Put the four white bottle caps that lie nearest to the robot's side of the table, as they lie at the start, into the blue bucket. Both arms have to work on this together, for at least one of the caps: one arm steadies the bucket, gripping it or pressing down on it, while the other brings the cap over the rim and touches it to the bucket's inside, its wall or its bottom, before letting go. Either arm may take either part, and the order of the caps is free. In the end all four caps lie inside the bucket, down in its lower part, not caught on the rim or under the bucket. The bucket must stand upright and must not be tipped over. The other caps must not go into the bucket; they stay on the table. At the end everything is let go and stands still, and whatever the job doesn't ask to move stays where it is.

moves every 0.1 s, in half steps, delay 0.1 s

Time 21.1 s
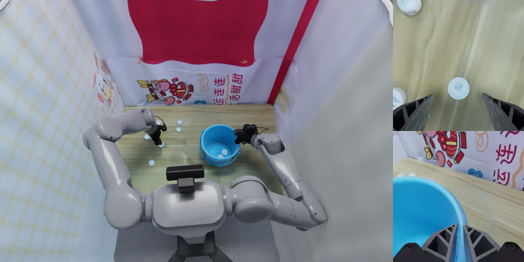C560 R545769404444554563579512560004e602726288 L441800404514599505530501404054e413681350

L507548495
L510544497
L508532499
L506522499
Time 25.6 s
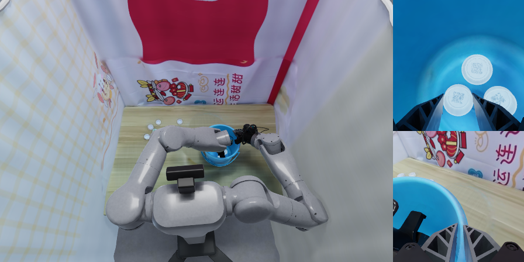C560 R545769404444554563579512560004e602726288 L528808392505596526528524407032e468696352

L502504498500498498508
L499500504
L499500504
hold
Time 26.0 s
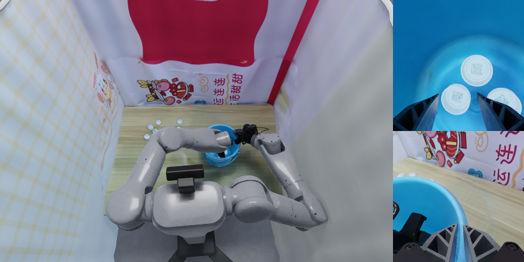C560 R545769404444554563579512560004e602726288 L528809392505596527529524407042e467699352

hold
L498478502
L496458501
L492422503
L488398504
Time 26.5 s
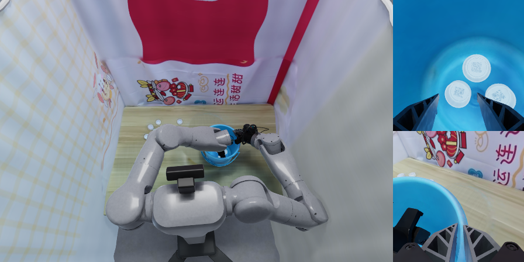C560 R545769404444554563579512560004e602726288 L528803391505596526529524407042e465694353

L489382508
L489378506
L482376502
L474376501
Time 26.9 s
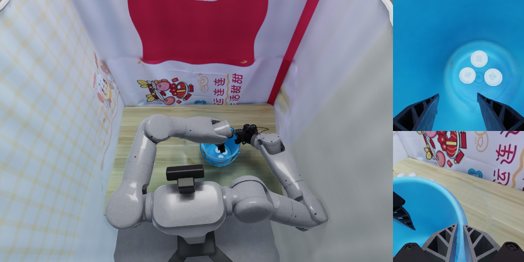C560 R545769404444554563579512560004e602726288 L525781391505596526529523407042e458679354

L453388496
L438398490500500500500e442398471
L411430481496500499500e425410467
L393454482496500499500
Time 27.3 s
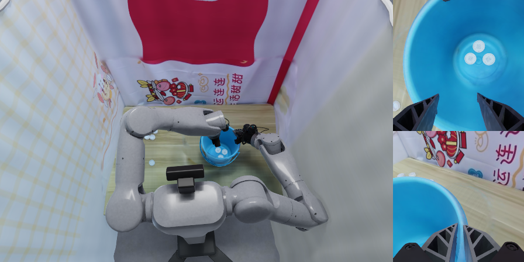C560 R545769404444554563579512560004e602726288 L516761388506597524529522407042e446662351

L380490475492500497500
L383510473492500497500
L383532473492498497507e419482470
L388540476492498497507e429484469
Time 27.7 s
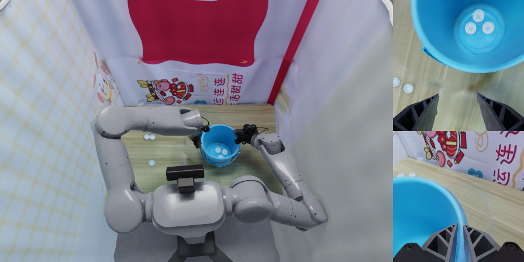C560 R545769404444554563579512560004e602726288 L494759383509598519528516405043e427656346

L385550481494498501507
L391556482494498499500
L396566479492498497505
L398570479492496497500
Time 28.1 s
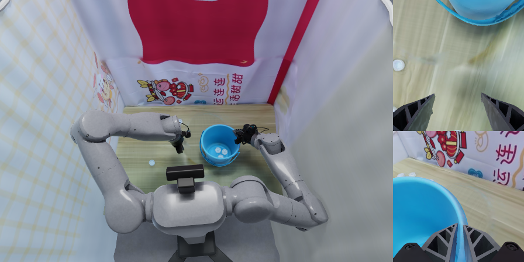C560 R545769404444554563579512560004e602726288 L472769380511598516528512405052e413656341

L398572479490498499500
L399572481490498499500
L397570485492496497500
L397572483492496497500e451542480
